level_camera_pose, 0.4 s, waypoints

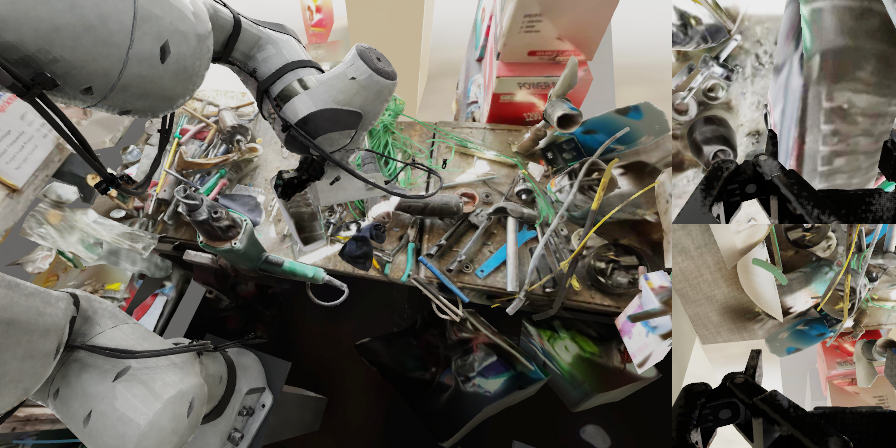R 431 307 162, 15 87 46, -94 -1 33, 88. L -167 581 388, -52 85 -2, -77 -48 -43, 68. Camera 700, -13 87 48, 99 15 0
R608577291515587546406499533088 L458645347448585498423452457068

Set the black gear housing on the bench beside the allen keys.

L458651347447585498424452457028
